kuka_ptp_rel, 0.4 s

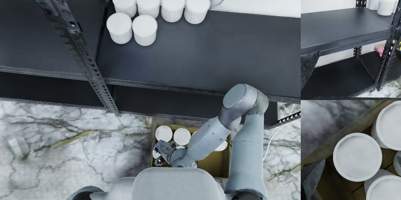R joints -164 -78 61 117 111 7 48, 215 -15 -432, 21 24 -95, 76 -65 0, 100. L joints 122 -40 -120 -89 -54 26 80, 294 575 100, 84 -48 -26, -48 -87 3, 101. Camera 93 42 887, 29 0 -96, 1 -100 0

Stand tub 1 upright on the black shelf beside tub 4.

R: PTP_REL {A1 -5.46, A2 -1.78, A3 -1.31, A4 -6.90, A5 -1.79, A6 1.15, A7 -1.94}
R: GRIP(101.4)
